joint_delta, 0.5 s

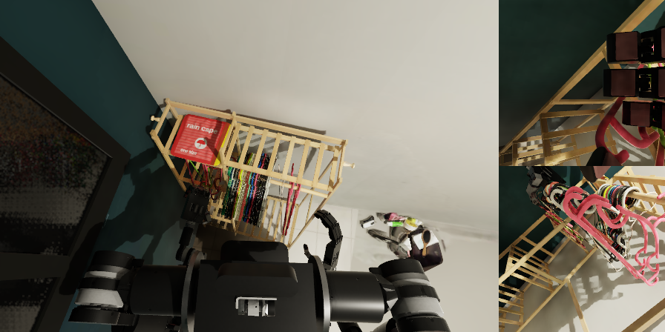R joints 68 -87 -95 -52 11 -92 51, 201 -252 141, 32 67 67, 95 -20 -26, 111, tips -35 86 166, 50 204 222, 47 231 198, 45 250 166. L joints 103 111 -80 -74 20 -32 39, 407 318 24, 47 -56 -68, -85 -51 -17, 28, tips -22 -98 158, -27 -147 161, -41 -142 118, -40 -160 92. Camera 74 8 1368, 37 2 -93, 3 -100 -1

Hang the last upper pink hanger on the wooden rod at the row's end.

R500500500500500500500499t500500500i500500500m500500500r501500500 L522486533468459496544498t500500500i500500500r500500500
